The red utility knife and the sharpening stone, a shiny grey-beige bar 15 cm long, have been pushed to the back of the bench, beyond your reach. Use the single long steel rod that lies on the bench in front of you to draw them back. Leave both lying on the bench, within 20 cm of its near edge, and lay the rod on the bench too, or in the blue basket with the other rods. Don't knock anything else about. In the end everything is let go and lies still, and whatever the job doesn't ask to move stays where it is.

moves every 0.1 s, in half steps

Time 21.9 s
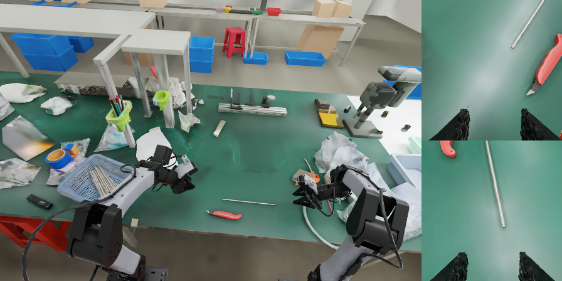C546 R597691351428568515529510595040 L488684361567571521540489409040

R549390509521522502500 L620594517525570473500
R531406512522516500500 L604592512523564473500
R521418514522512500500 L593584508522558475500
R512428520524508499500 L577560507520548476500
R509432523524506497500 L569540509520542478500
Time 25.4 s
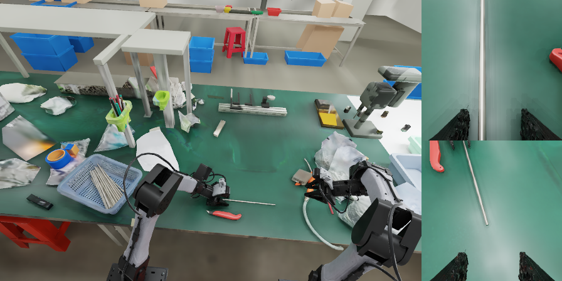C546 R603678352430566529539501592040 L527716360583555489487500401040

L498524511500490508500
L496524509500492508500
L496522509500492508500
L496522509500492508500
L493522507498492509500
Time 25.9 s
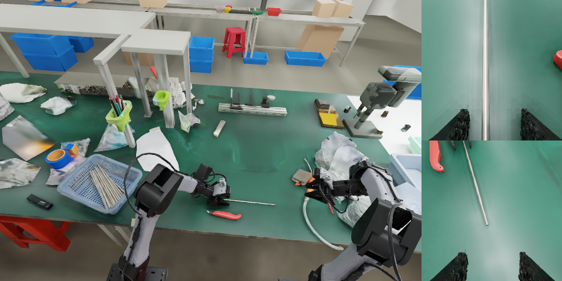C546 R603678352430566529539501592040 L528717360583554490488501401040

L493522505498492509500
L492520502498494509500
L492520500498496509500
L490520500498496509500
L491520498497496507500
L489520498498496509500
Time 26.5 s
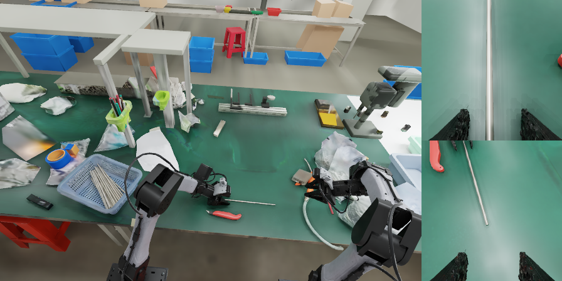C546 R603678352430566529539501592040 L528717361584554491489501401040

L489520498498496509500
L489520498498496509500
L489520498498496509500
L489514498498496509473
L489506498498496509473
L491506494497498507473
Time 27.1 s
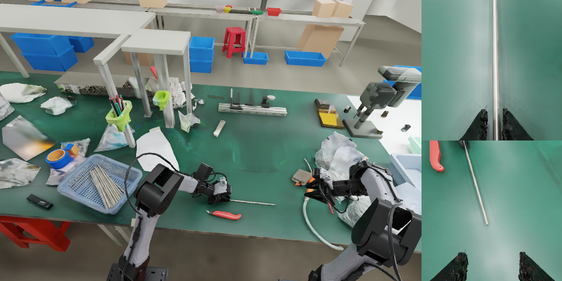C546 R603678352430566529538501592040 L528717362583555493490503401010

L490506490495500505486
L489506488493500505495
L489506488493500505495
L489506488495500505495
L487486495494498501495
L486464503494494499495
L482426520494490491495
L482388532495486485495
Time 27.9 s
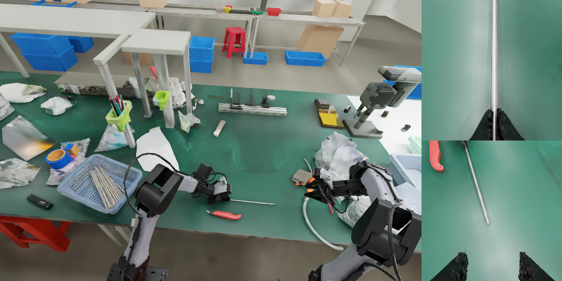C546 R603678352430566529538501592040 L527716362582556493493498400006

L474368575500474480495
L474352615509464474495
L476362654519454472495
L476378676525450473495
L477394690530446476495
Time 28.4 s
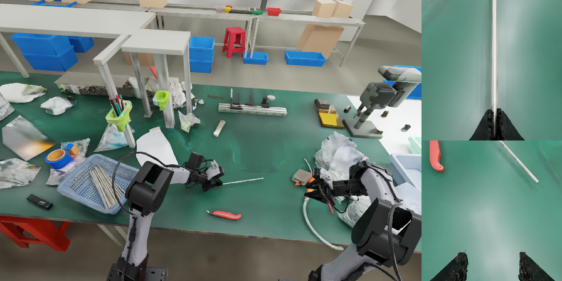C546 R603678352430566529538501592040 L519709378582556511519492402006

L475410701530444478495
L471432700527442480495
L466438697525440483495
L462430699527440484495
L461418704531438484495
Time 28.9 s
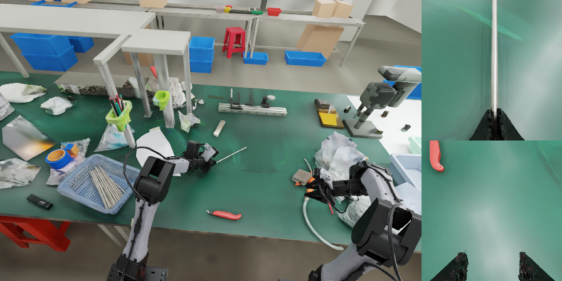C546 R603678352430566529538501592040 L512710415569556547559496419006

L458412706534438485495
L453414703532438485495
L454420687528442488495
L451428665524446489495
L457434631520454490495
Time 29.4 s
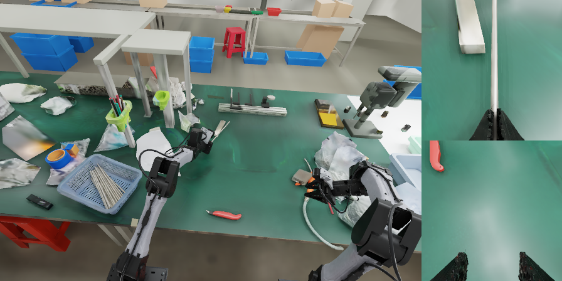C546 R603678352430566529538501592040 L506708447548550572583502444006

L461438610516462491495
L469438580515474491495
L473436560517482493495
L478438535515490493495
L485434527517496493495
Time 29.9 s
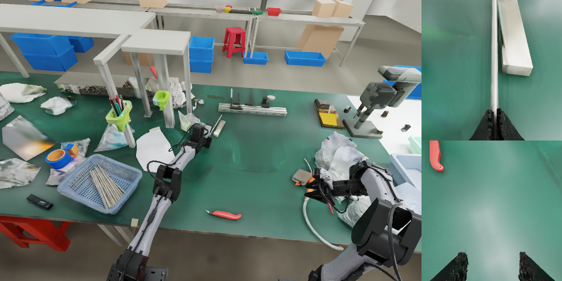C546 R603678352430566529538501592040 L503710460534550580591503460006

L490430522519498492495
L493420526522500489495
L495418527522502489495
L497418527524502489495
L497420527523502491495
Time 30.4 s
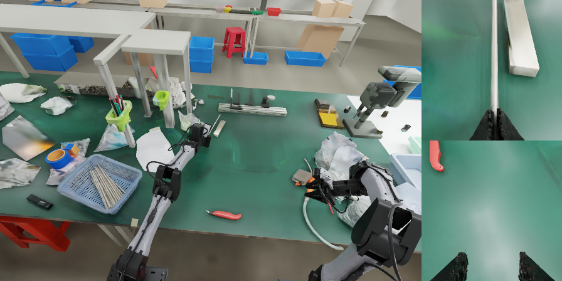C546 R603678352430566529538501592040 L501709460532550580592503462006

L500436520519502492495
L507442515517504493495
L512466508511504496495
L513480502507504496495
L508484500505504497495
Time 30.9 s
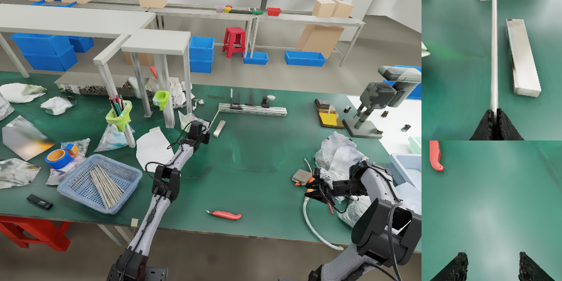C546 R603678352430566529538501592040 L500703463534543584592503462006

L508488500
L505494497
L502494498
L502494498
L502492498
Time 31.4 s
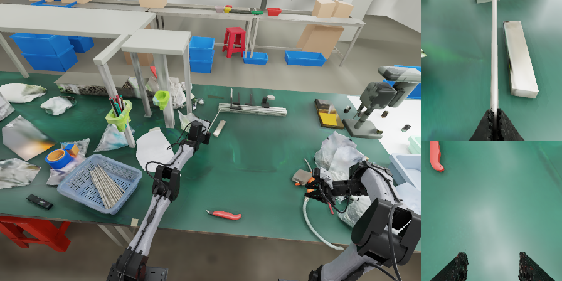C546 R603678352430566529538501592040 L501703463535543583592502461006

L502488498
L500488500
L500484500
L500474502
L500476502
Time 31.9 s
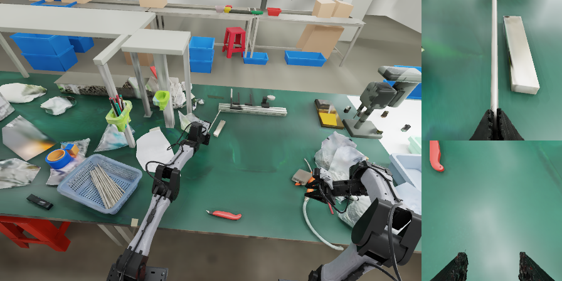C546 R603678352430566529538501592040 L501705462535544583592502461006

L498478502
L498482502
L500488500
L500494500
hold
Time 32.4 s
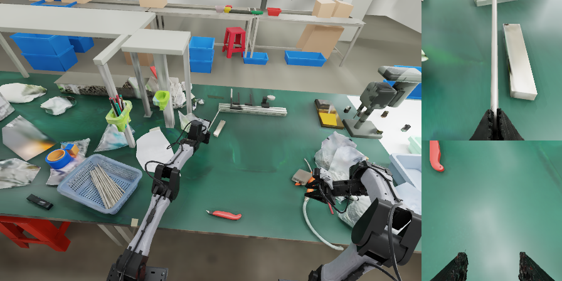C546 R603678352430566529538501592040 L501702463535542584592502461006

hold
L500504500
L500504500
L500522492493500504495
L501538485489500504495
L498556478483500506495
L493570473477498509495
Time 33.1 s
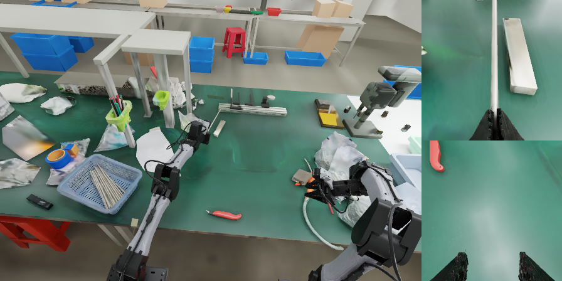C546 R603678352430566529538501592040 L501704462534545582592502461006

L490574471477498509495
L490574471477498509495
L490570469477498509495
L490562471479498508495
L491554473483498507495
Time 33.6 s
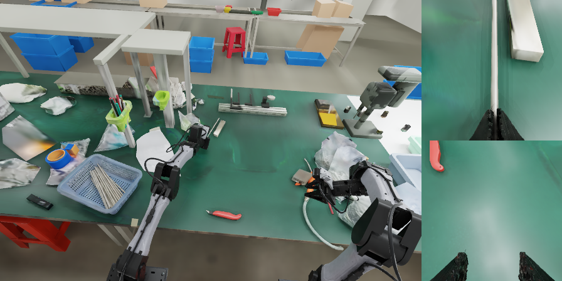C546 R603678352430566529538501592040 L499713458533554577592501460006

L491548477485498505495
L494538481487502505495
L496530482491504504495
L500528482491510504495
L506526478491516504495
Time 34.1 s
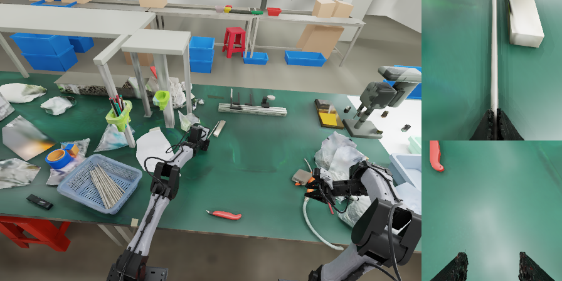C546 R603678352430566529538501592040 L500715456534557575591500459006

L511524473493524505495
L516524468493530505495
L520524459491538506495
L529526453491544504495
L534530444491546504495
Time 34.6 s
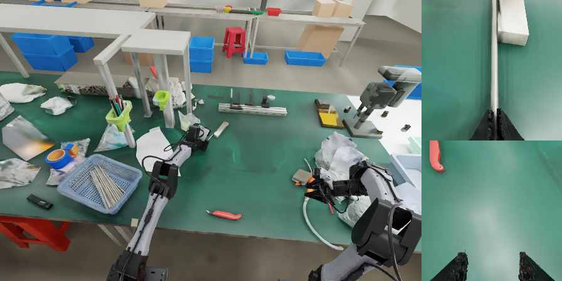C546 R603678352430566529538501592040 L500714454542558570585501448006

L537532440491548504495
L540534433489550504495
L545534430489552504495
L544536424488552502495
L541538418486552503495
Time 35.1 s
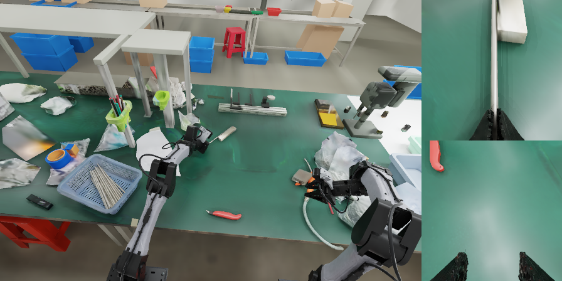C546 R603678352430566529538501592040 L503713448555558560572503431006

L536540415486552503495
L532540416486552503495
L527540413486550503495
L525540409484548503495
L524540405484548501495
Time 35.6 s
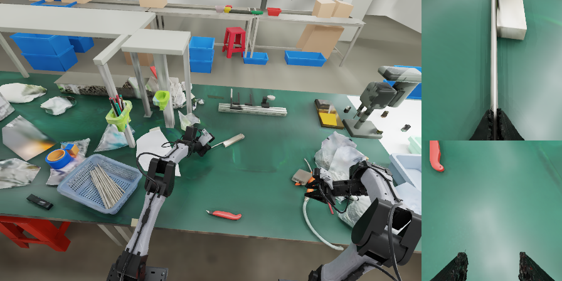C546 R603678352430566529538501592040 L506713440565560547555505417006

L522540404484548501495
L519540402482548502495
L515542401482548502495
L512544396480546502495
L509546392480546500495
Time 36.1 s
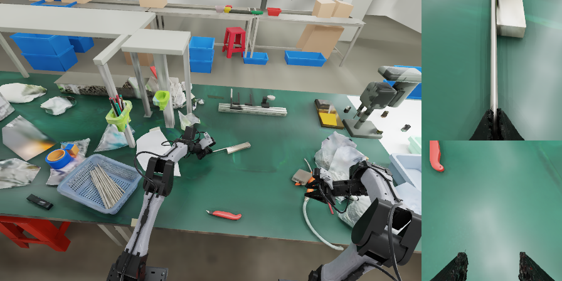C546 R603678352430566529538501592040 L508712432572561534537508407006

L507544391478544500495
L503544391478544500495
L500544390478542500495
L498544388478542500495
L497542384476542501495
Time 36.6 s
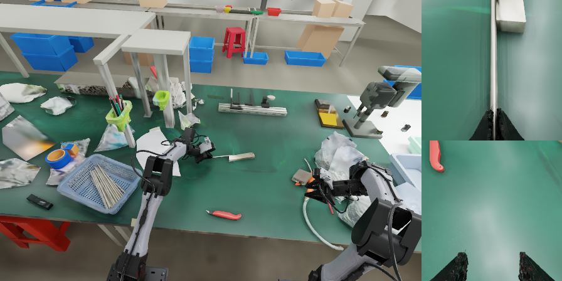C546 R603678352430566529538501592040 L507712422575562520518510402006

L497540384475540499495
L498542378475538499495
L497542372473534499495
L496540356473528499495
L495540344473526499495
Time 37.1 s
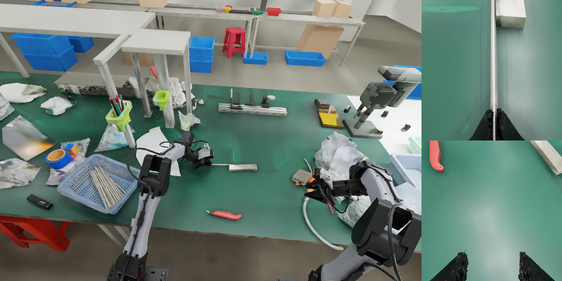C546 R603678352430566529538501592040 L506713409577564508504509400006

L498538335475522499495
L505536340481520498495
L507534342484516499495
L507532343485514499495
L506532346485512499495
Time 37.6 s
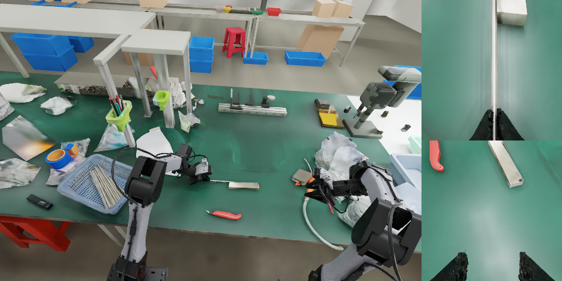C546 R603678352430566529538501592040 L504713384576565502498506400006

L502532349485510499495
L501530361484508499495
L499530372484506499495
L500530396482504500495
L498530411482504502495
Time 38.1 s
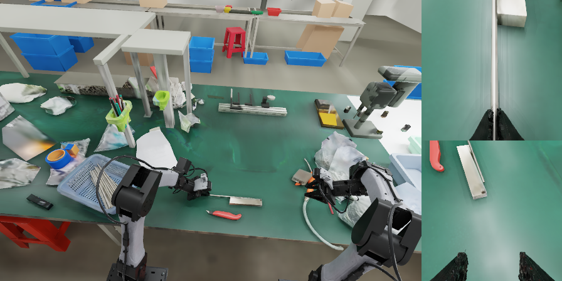C546 R603678352430566529538501592040 L504713365577564502495508400006

L501530443480504502495
L501528465480504502495
L502530487478504502495
L504532507478504502495
L502540510476504503495
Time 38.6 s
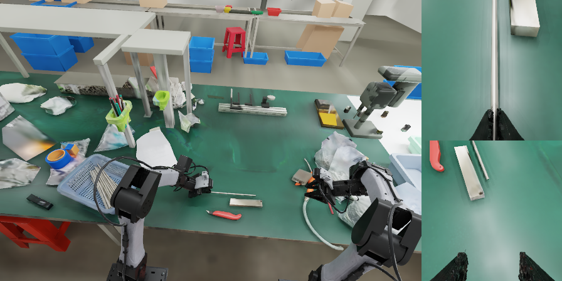C546 R603678352430566529538501592040 L506709369578563504496513401006

L497560495473504506495
L489570467469504508495
L488566460469504508495
L488560462471504506495
L489558464473504506495
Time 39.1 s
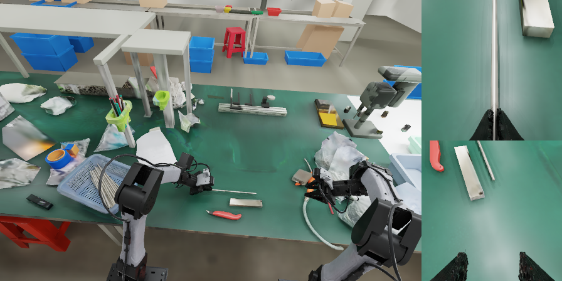C546 R603678352430566529538501592040 L507710371577563503495511401005

L489558464473504506495
L489558464473504506495
L489550465476504505495
L493532473482502502495
L493524477487502505495
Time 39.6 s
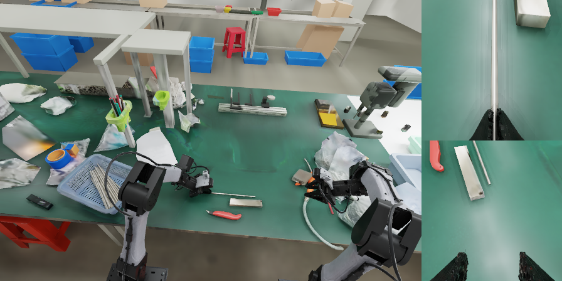C546 R603678352430566529538501592040 L506715370577563498494504400006

L494520479489502504495
L494518483493500505495
L495514487495500505495
L495512493
L493510493
L495510493
L495510495
L495510495
L495510495
L495510495
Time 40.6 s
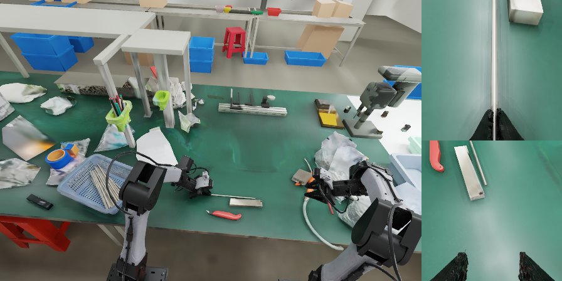C546 R603678352430566529538501592040 L505716368577564495493501400006

L495508495
L496506499
L498504500
hold
hold
L498502500500500502535
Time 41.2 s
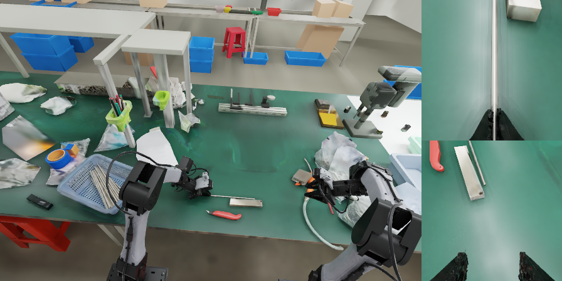C546 R603678352430566529538501592040 L505716367577564495493500400006

L500502500500500500535
L501500504502500500523
L500502512
L500502512
L500500512
L496480511
L490458512
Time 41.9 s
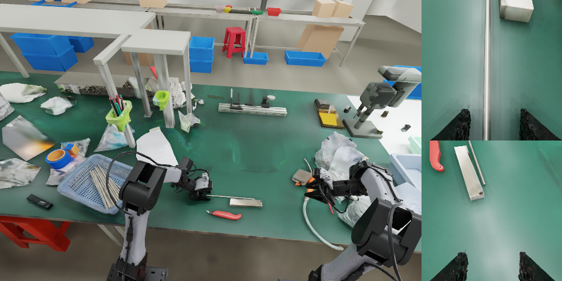C546 R603678352430566529538501592040 L505716366577564492492498400039

L480418512
L472376512
L458344517505498497500
L460318524512500487500
L464326522515502483500
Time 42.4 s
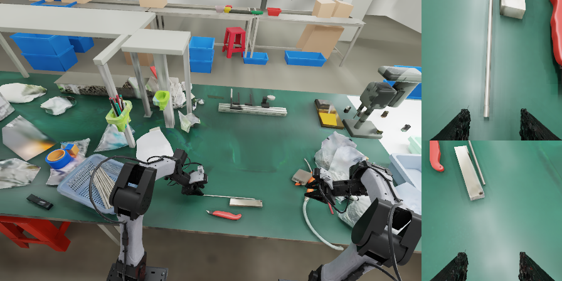C546 R603678352430566529538501592040 L496704367571570493496494400039

L465350511513504483500
L480380502511506484500
L492396502511506482500
L505406505513506481500
L512412510516504480500
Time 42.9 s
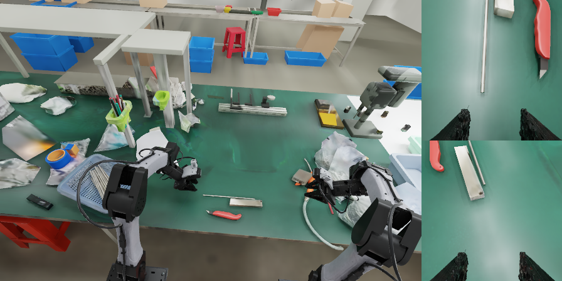C546 R603678352430566529538501592040 L489696366570571490495491401039

L517414515518504478500
L518418517520502478500
L518416519520502478500
L518416521520502478500
L518422519518502478500
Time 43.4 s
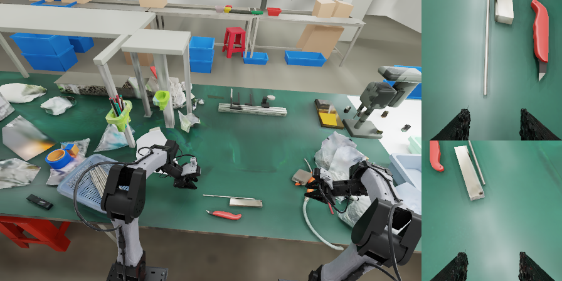C546 R603678352430566529538501592040 L490691368571570492494496400039

L516442511513502481500
L512470500504502487500
L508492498498500492500
L504500499
L502504500
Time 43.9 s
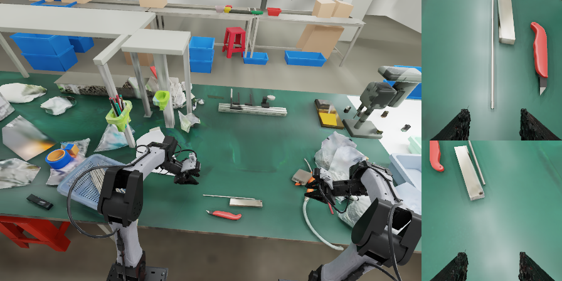C546 R603678352430566529538501592040 L491685368576565495493500400039

L500506500
L500506500
L500506502
L500506500
L500506500
L500506500
L500506500
L500506500
L500506500
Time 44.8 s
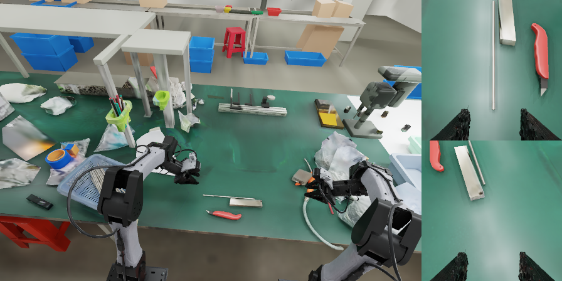C546 R603678352430566529538501592040 L492685369576564495493500400039

L500506498
L500506498
L500506498
L500504498
L500504498
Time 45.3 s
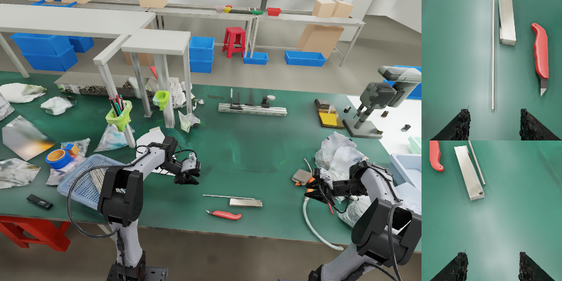C546 R603678352430566529538501592040 L492685369576564495493500400039

hold
hold
hold
hold
hold
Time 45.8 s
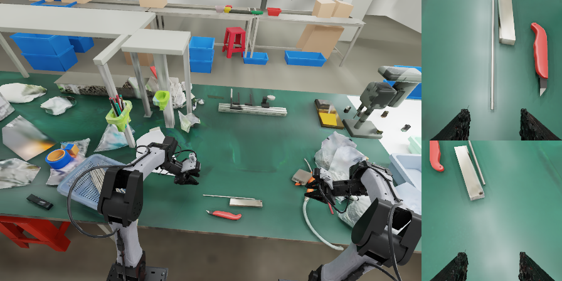C546 R603678352430566529538501592040 L492686368576564495493500400039

hold
hold
hold
hold
hold
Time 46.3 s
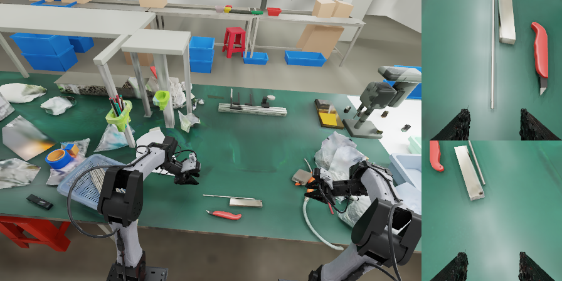C546 R603678352430566529538501592040 L491686368576565495494500400039

done
